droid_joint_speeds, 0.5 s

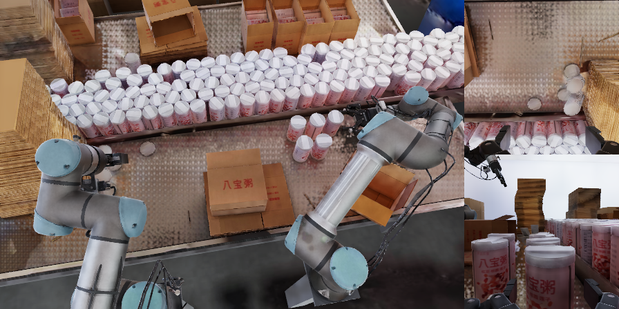R joints 40 -28 54 -34 -46 5, 601 -516 77, 6 99 -10, 100 -6 0, 79. L joints 72 -125 113 -102 -82 -15, 372 360 404, 43 0 -90, 2 100 1, 87. Camera -116 70 1254, 47 -8 -88, -16 -99 0

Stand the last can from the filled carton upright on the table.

[-0.04, -0.94, 0.66, -0.77, -0.38, 0.28, 0.10, 0.00, 0.00, 0.00, 0.00, 0.00, 0.00, 0.00]
